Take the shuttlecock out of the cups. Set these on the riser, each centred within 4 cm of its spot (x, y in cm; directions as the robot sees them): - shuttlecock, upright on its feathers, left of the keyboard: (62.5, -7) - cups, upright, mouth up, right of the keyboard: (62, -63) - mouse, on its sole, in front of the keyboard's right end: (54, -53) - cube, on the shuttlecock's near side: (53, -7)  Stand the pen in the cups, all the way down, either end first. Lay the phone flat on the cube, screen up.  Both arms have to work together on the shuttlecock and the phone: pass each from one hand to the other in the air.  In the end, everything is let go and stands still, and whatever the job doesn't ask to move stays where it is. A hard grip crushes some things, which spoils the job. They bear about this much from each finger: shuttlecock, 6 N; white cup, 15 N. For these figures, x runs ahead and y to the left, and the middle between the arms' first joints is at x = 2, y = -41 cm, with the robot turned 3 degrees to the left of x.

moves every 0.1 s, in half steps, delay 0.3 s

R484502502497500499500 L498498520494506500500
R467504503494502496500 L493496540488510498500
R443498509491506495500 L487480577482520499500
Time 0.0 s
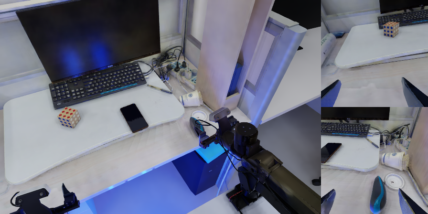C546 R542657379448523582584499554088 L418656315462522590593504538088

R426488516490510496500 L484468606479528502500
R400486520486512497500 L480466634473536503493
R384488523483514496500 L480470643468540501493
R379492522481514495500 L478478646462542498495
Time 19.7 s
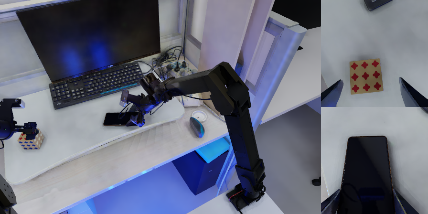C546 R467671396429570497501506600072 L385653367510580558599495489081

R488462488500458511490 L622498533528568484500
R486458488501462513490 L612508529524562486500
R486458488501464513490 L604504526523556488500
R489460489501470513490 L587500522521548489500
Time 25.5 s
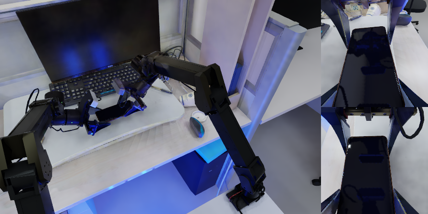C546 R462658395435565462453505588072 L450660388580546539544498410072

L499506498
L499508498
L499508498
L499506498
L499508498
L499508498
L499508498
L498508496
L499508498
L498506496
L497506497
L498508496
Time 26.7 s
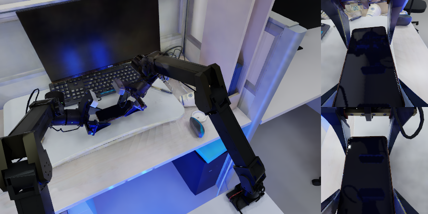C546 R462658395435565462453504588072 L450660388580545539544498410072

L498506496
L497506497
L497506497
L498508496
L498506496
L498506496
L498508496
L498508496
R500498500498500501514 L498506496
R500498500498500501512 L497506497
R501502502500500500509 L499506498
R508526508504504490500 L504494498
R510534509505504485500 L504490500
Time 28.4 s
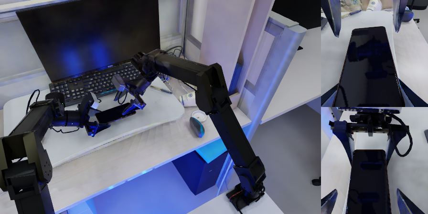C546 R461653394431560460451502587083 L449662388578549538546496411072

R592494533498522475500 L426458468507494495490
R611512521493542462500 L405452460508486494490
R620542508489558448500 L391450457510480492490
R621560504487570443495 L385452453510476492490
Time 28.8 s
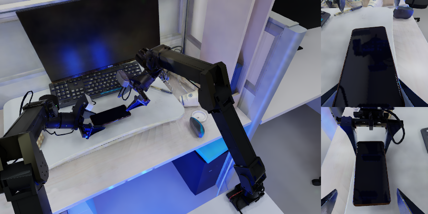C546 R467648396430560462454503589083 L442662384577550539548494412072

R617558505489572444495 L385458453510476492490
R618558507489574444500 L389458453510476492490
R623558509487574443500 L388456456511476491490
R628558505487574443500 L392456459512478493490
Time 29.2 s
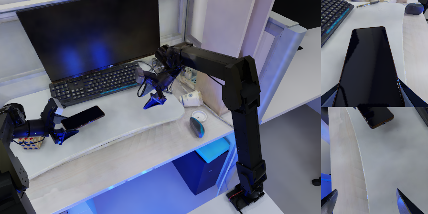C546 R486648395435572477485517597080 L419658376569550552562496422072

R631558502484574442500 L398454463512478493490
R632556499484574442495 L413462467512482493490
R634554498484574442495 L422470470510484492490
R627550497488568444500 L439480478510488492490
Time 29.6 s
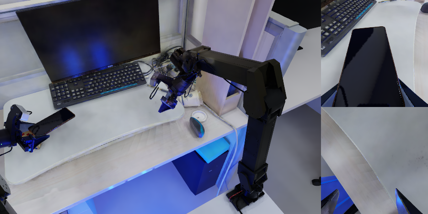C546 R503652394447584493525524594078 L398654368560550563574497432072

R620544496487562447500 L449490482510488492490
R608540494488554451500 L473510492510494494490
R602538494490548454500 L487522499511498495490
R586532494492538460500 L500530504510500494490
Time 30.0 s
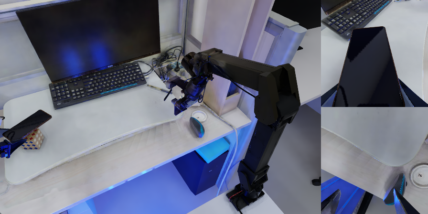C546 R524657392471596502569520570074 L379652361551549571582497444072

R576528496493530464500 L502530506510502494490
R564524497495522467500 L502516506511502495490
R559524497496518469500 L505506507511502495490
R549520497496512474500 L504500505507500497490
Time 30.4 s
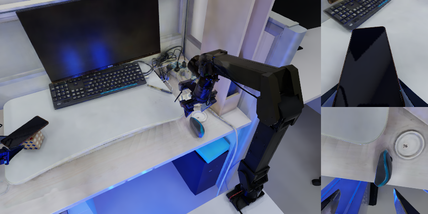C546 R534660391485599501585513551074 L376659359549548573584497446072

R542518497497508477500 L503498503
R536518498498504479500
R534518499500502478500
R535518501500502478500
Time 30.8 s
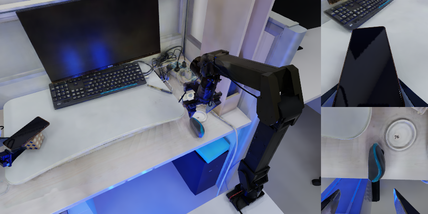C546 R539661391490600500590509542074 L376662360550544575584498445072

R533516501500502478500
R533516501500502478500
R533516501500502478500
R533516501500502478500
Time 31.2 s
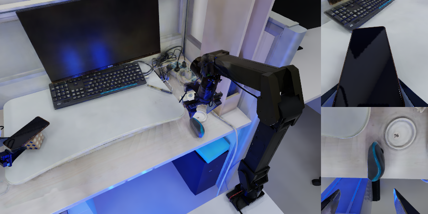C546 R539661390490600499591509541074 L376662360550544575584498445072

R533516501500502478500
R533516501500502478500
R529514501499502481500
R520510500499502487500
R511506500500502494500
R509504501
R509502501
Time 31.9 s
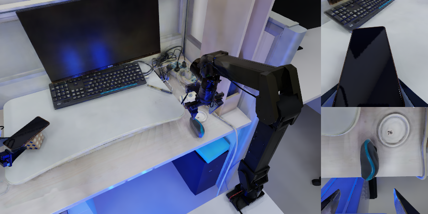C546 R542662390497600499591503541074 L376662360550544575584498446072

R509502501
R509504501
R509504501501500493500
R509502501
R510502502
R510502502
R510502502
R508502503
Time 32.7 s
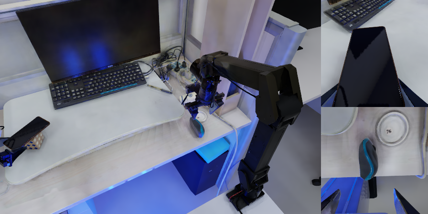C546 R542662390498600499592503540074 L376662360550544575584497445072

R510502502
R507520501500500496489 L500500500500500500517
R505540502500500496489 L500500500500500500517
R503564503500500496493 L500500500500500500513
R500578506
R500574506
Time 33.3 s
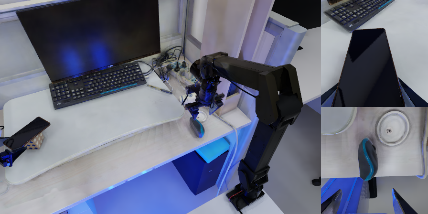C546 R543664390498600499592502540067 L377662360550544575584497445080

R502562510
R502544510
R503532507
R504516505503500497464
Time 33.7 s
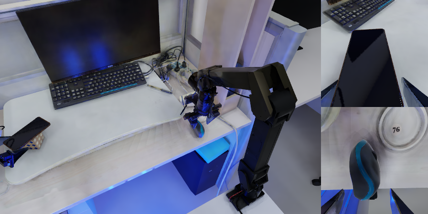C546 R542676389499600497592502540063 L377662360550544575584497445087

R506508504503500497464
R506504504503500497476
R508504503502500495488
R508504503502500495488
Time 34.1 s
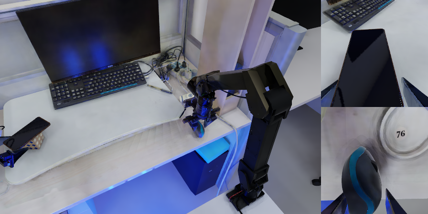C546 R542682390498600498592502540045 L377662360550544575584497445087

R505504502502500495488
R507504501
R507504501
R508504503
R508504503
R507504501
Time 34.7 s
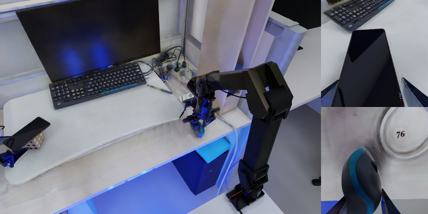C546 R542682390498600499592502540040 L377662360550543575584497445087

R505504502
R508504503
R508504503
R507504501
R505504502
R508504503
R507504501
R507504501
R508504503
R508504503
R505504502
R505504502
R507504501
R508504503
R506504504
R505504502
R507504501
R507504501
R508504503
R508504503
R505486502 L494494490
R505468502 L488486481
R506430504 L479472465
R506404504503498497490 L472464453
R482408514513474495490 L503454455492496482487
R459424521524452490490 L537446465485490463487
R441456531532436489490 L573440487479484450492
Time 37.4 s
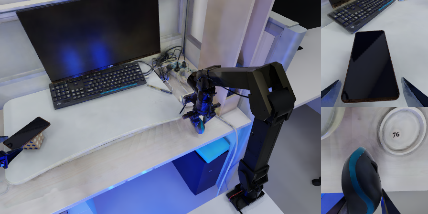C546 R541674391498600499592502540040 L374657357550544575584498445087

R438478539538432488490 L588438504477478445500
R436488544541430489490 L594446513475476441491
R432490550544430490490 L589448515475476441491
R431492548542430491490 L586450514475474441495
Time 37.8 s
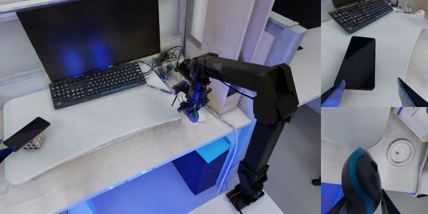C546 R532662394498599512576494564040 L380648350552542575585476454075

R430492551541430489490 L587450516475474439500
R428490552544430490490 L585458523475476439491
R428488550544430490490 L584468530475476441491
R425486549544430492490 L585482538475476441495
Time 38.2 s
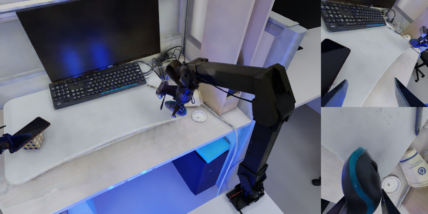C546 R519661401490594532541475587040 L397639352554536576577442473067

R425486549544430492490 L582490546473474442500
R423486545543430493490 L578496552472472444493
R425484542541432494490 L576498553473472446493
R430484540539438495490 L573496550477474449495
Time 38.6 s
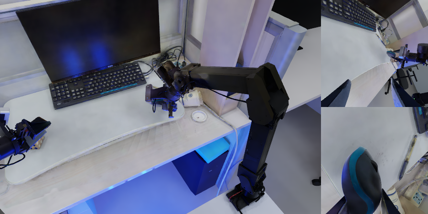C546 R505660409475586545500453588040 L415634357555528579553415494058

R434480539538444497490 L567496546478474453500
R443484535532452499490 L556494541480476458493
R448488531528458499490 L550496537482478462493
R460502528523468499490 L543496534486480467500
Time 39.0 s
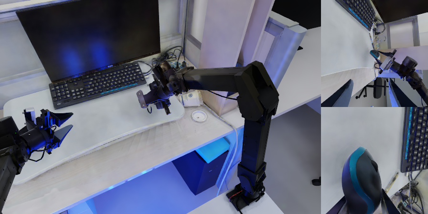C546 R493660414460578547468440573040 L430635364553525581526404513052

R467512525520476500490 L538498529488482470500
R477524523513488501490 L528498525491486478500
R484528520510496502490 L522500521492488482500
R491524515507500501490 L514502518495490487500
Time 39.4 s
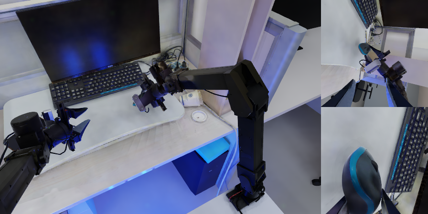C546 R483661417446572544449431551040 L442635370549523584498404527045

R494518511507500501490 L511502515496492491500
R496504510507500501490 L503502512498494496500
R499502509 L499502509
R501502508 L497500508
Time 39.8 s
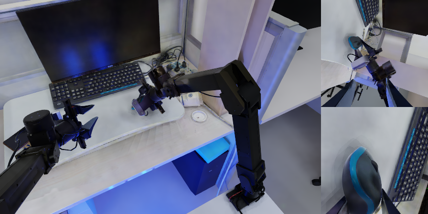C546 R481667419445571543447430547040 L447635372547522586487406532045

R500502506 L499500507
R500502506 L499500507
R500502506 L497500508
R500502506 L497500508
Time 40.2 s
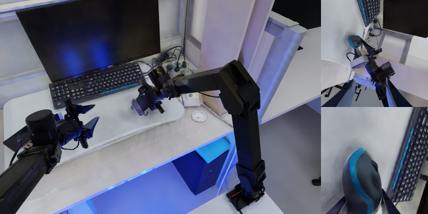C546 R480667420444570544447428545040 L448635373546522586484407533045

R502502506 L497500508
R503502507 L496500506
R502502506 L496500506
R502502506 L497500508
R502502506 L497500508
R502502506 L496500506
R502502504 L496500506
R502502504 L496500506
R502502504 L497500508
R502502504 L496500506
R502502506 L498500505
R504502505 L498500505
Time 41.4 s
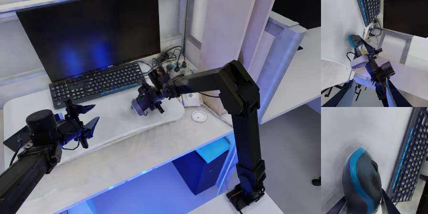C546 R480667420443569545447428545040 L448635373546522586484407533045

R503502503 L498500505
R503502503 L498500505
R503502503 L498500505
R503502503 L498500505
R503502503
R503502503
hold
